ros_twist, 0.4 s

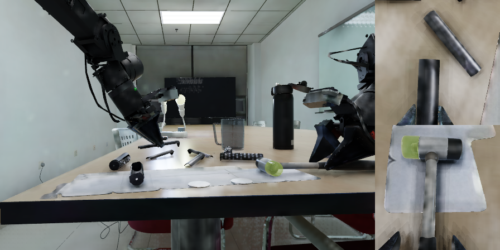R 397 -251 22, -9 72 -69, 99 12 0, 42. L 492 67 49, 25 -50 -83, -88 -47 2, 17. Camera -46 -13 97, 100 2 -2, 2 -100 -1

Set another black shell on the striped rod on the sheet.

right_twist: {linear: {x: -0.001, y: 0.000, z: 0.003}, angular: {x: 0.00, y: 0.00, z: 0.00}}
right_gripper: {position: 0.042}
left_twist: {linear: {x: -0.076, y: -0.010, z: 0.000}, angular: {x: 0.06, y: 0.04, z: 0.68}}
left_gripper: {position: 0.000}
